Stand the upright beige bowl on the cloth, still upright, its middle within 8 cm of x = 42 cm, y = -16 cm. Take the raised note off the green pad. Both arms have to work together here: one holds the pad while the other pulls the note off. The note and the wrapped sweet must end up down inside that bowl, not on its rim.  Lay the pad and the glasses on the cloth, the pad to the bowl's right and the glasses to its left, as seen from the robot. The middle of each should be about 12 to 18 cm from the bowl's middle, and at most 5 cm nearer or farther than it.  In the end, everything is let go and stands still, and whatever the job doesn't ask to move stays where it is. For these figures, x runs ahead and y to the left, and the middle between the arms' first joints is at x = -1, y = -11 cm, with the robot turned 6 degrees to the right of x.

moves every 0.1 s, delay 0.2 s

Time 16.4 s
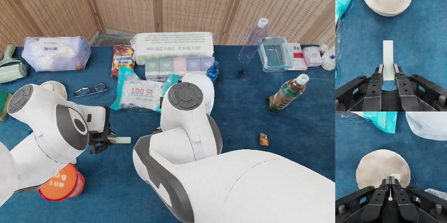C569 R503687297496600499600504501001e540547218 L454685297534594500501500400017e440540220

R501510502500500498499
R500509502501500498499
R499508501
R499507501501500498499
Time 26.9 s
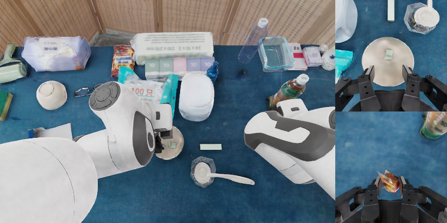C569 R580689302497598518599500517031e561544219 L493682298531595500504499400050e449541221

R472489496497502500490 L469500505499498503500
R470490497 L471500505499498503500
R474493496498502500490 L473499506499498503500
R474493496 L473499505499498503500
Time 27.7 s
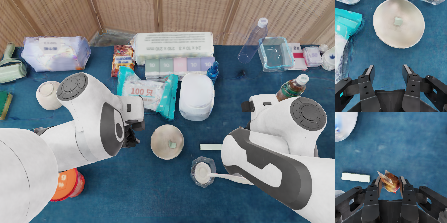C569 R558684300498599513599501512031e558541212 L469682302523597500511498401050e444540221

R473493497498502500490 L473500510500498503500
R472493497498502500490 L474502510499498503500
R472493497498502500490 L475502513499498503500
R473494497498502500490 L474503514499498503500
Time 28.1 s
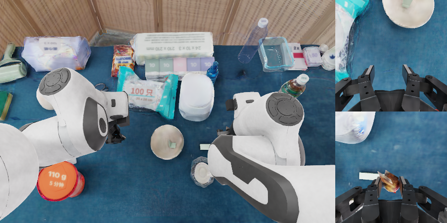C569 R546682299498599510600501510031e556541210 L458682306520598501514498401050e442541222

R473494498498502500490 L475503515499497503500
R473495498498502499490 L476503516499497503500
R473495499498502499490 L478504518499498504500
R473496500498502499490 L479504518499498504500
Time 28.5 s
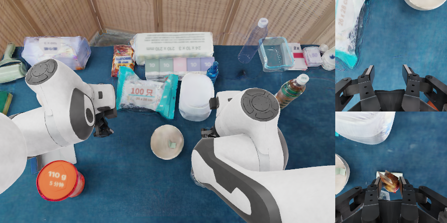C569 R536681298498600508600501508031e554541210 L449683311517599501518498402050e441542226

R474497499498502500490 L479505520499498503500
R473498499498502500490 L479504521499498503500
R473498499498502500490 L480505522499498503500
R473498500497502500490 L483505523500497503500
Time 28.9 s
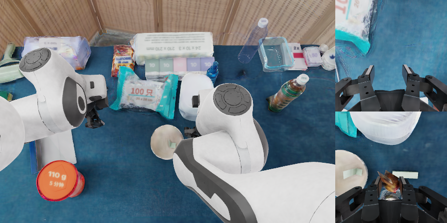C569 R523680298499600505600501505031e550542211 L439685320512599500522498402050e441545233

R473498501497502499490 L485506524500498503500
R473498501498502499490 L484506524499498504500
R473502500499502499490 L486506525499498503500
R475505499498502500490 L487505526499498503500
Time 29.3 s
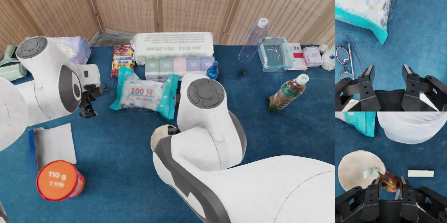C569 R512680298500600501600500503031e546543213 L433686328508600500525498403050e441549239

R483514500 L488506526500498503500
R489520501 L489507527500498503500
R493522501 L491507525499498502500
R491517500 L492505521499498502500
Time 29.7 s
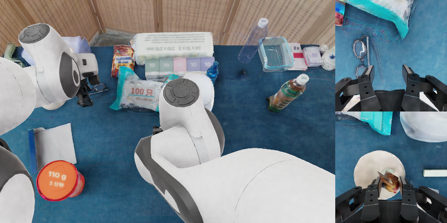C569 R504688297500600499600500501031e541547218 L427689340504600501528499404050e441554248

R491511500 L493503517
R496504500 L496502509
R496503501 L496503507499499501500
R495502501 L496503508
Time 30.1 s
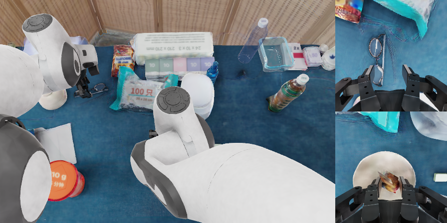C569 R501693297500600499600500501031e537550222 L425690346503600500530499405050e442558252

R494505501 L496503510500499502500
R495505500 L497503508
R496503500 L497502507
R495501500 L497502507
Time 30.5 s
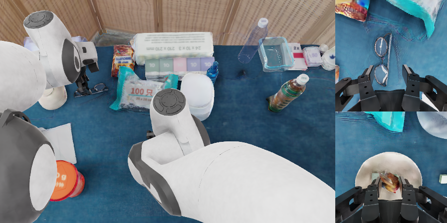C569 R499696297500600499600500501031e536551224 L424691349501600500531500405050e442560254

R495502500 L496503507499499501500
R497501501 L497503505
L499501503
R501497501
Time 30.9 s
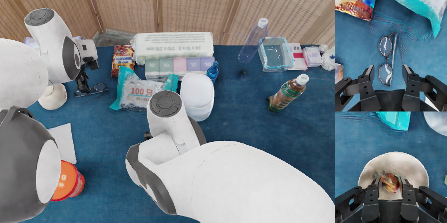C569 R497697297500600499600500501031e535552225 L423691351501600500532500405050e442562255

R501497500
R501497500
R501497500
R501498499
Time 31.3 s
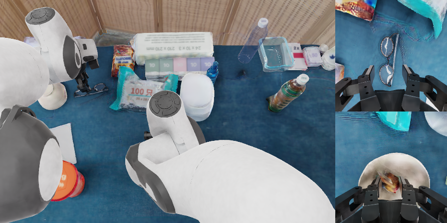C569 R497697297500600500600500501031e535553225 L423691351501600500532499405050e442562256

hold
hold
hold
hold
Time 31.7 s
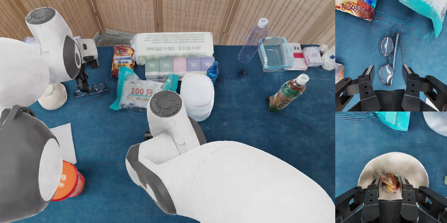C569 R497696297500600500600500501031e535552224 L423691351500600500532499405050e442562256

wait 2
R500500500500500500514 L500509500500502500500
R500500500500500500513 L499517501500504500500
R500500500500500500513 L500521502501504500500
R500500500500500500507 L500516503
L501510502501502499500
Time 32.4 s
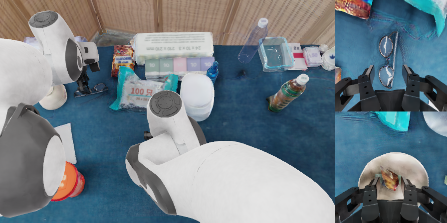C569 R497696297500600500600500501045e535552224 L423697351499600499528499404050e442564258

L501505501
L500506501500502499500
L501507501
L501508502
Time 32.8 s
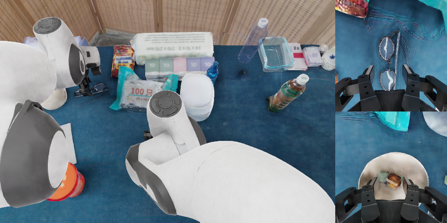C569 R497696297500600500600500501045e535552224 L423700351500600500525500403050e442567260

L501509502501502500500
L501508502
L500506501
L500502500500500499460
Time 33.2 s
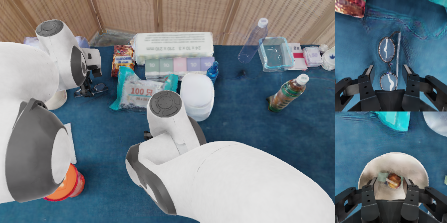C569 R497696297500600500600500501045e535552224 L423703352499600500523500403050e441568261

L500499501500500499460
L501499500500501499460
L502500500500501499463
L502500500500500500467
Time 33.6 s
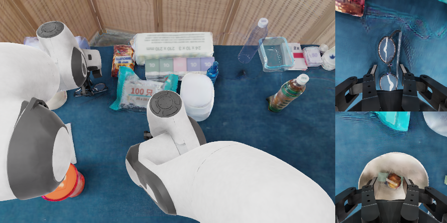C569 R497696297500600500600500501045e535552224 L423703352500600500523500403034e441569262

L501500500500500500467
L501500500500500500467
hold
hold
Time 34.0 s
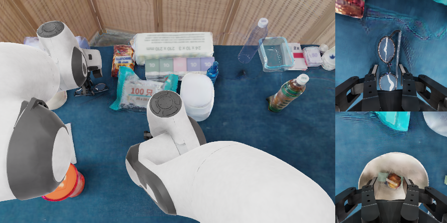C569 R497696297500600500600500501045e535552224 L423703352500600500523500403034e441568261

R500486500 L500486498
R500472500 L500471497
R502461499 L501468489
R505463498 L502477483
R506469498 L503489481
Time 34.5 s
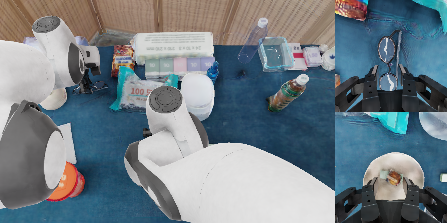C569 R498684297500600500600501501045e539548219 L423693349501600500523500403034e441563257

R511471497 L503493482
R517471495 L503493481
R519475495 L503497481
R520478495500500500540 L504498479
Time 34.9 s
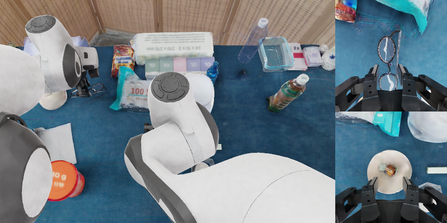C569 R502673297500600500600500501045e545543211 L425691342501600499523499403034e441557251

R521478494500500500540 L505498476
R515486496500499500537 L502498483
R516484496500499500528 L503498483
R518483495500500499519 L506499481
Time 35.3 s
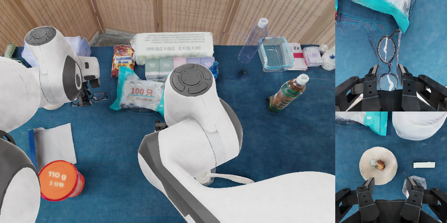C569 R510664295500600500600500501066e553539204 L427690333501600500523499403034e442553246

R516486496500500500510 L506499483
R518483495 L507499484
R518483495 L508499483
R515485497 L507499485
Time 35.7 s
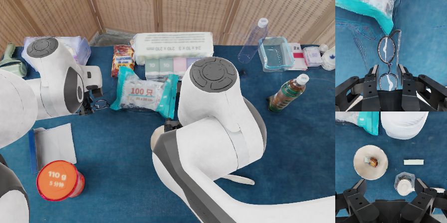C569 R516658293500600500600500501085e558538197 L430690327500600500523499403034e442550241

R506492499 L510499484
R498504500 L510500483
R498505501 L517501477
L519500478
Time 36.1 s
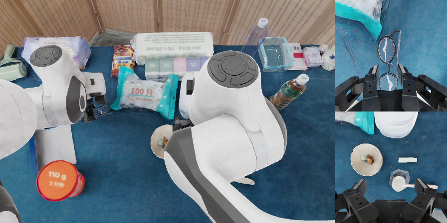C569 R520655292500600500600500501085e561537194 L435691318500600499523499403034e443547237

L518500481
L519501481
L521501482
L522501482
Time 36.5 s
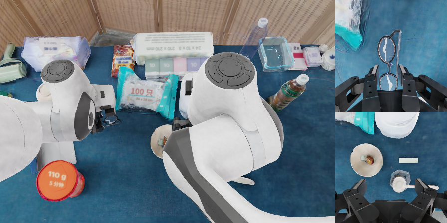C569 R520654293500600500600500501085e560537195 L443691311500600499523499403034e444545232

L521501483
L521501483
L521502483
L521503483
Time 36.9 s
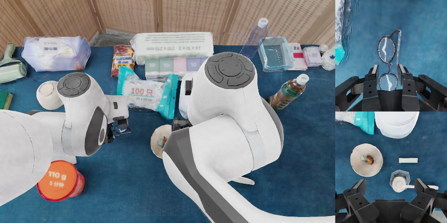C569 R520654293500600500600500501085e560537195 L453692303500600499523499403034e446543229

L512502491
L508506494
L506510495
L510514492
